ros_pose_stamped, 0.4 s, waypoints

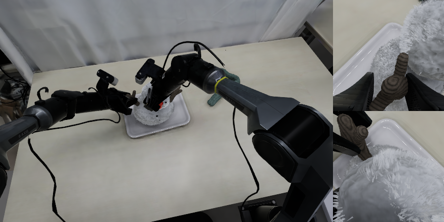R 426 -23 146, 25 38 -89, 82 -57 -1, 92. L 435 62 133, 38 -68 -63, -76 -62 21, 33. Camera 86 -16 668, 46 -7 -88, -15 -99 0
right_pose: {position: {x: 0.4261, y: -0.0229, z: 0.1455}, orientation: {x: -0.861, y: -0.450, z: -0.205, w: 0.115}}
right_gripper: {position: 0.0920}
left_pose: {position: {x: 0.4354, y: 0.0620, z: 0.1331}, orientation: {x: 0.834, y: -0.346, z: 0.337, w: 0.265}}
left_gripper: {position: 0.0331}

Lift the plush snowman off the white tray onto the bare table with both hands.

right_pose: {position: {x: 0.4263, y: -0.0239, z: 0.1461}, orientation: {x: -0.860, y: -0.454, z: -0.203, w: 0.116}}
right_gripper: {position: 0.0798}
left_pose: {position: {x: 0.4342, y: 0.0600, z: 0.1332}, orientation: {x: 0.834, y: -0.350, z: 0.335, w: 0.264}}
left_gripper: {position: 0.0075}
